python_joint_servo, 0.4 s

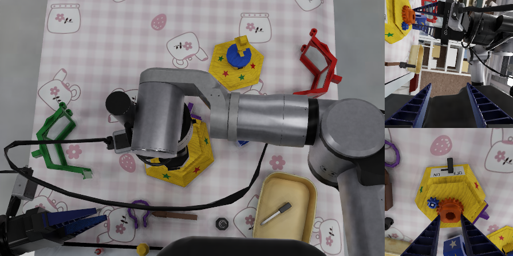R joints -89 -17 76 -83 -77 86 -104, 324 52 78, 0 1 -100, 98 18 0, 36. L joints 32 58 -5 -105 157 72 118, 172 184 188, 34 -94 4, 15 10 98, 63. Camera 162 15 968, 21 1 -98, 3 -100 0
right.servo_j([-1.557, -0.301, 1.324, -1.450, -1.345, 1.500, -1.813])
right.gripper.move(0.036)
left.servo_j([0.554, 1.006, -0.082, -1.833, 2.739, 1.259, 2.060])
left.gripper.move(0.063)

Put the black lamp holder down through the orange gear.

right.servo_j([-1.566, -0.303, 1.316, -1.454, -1.353, 1.509, -1.812])
right.gripper.move(0.046)
left.gripper.move(0.064)
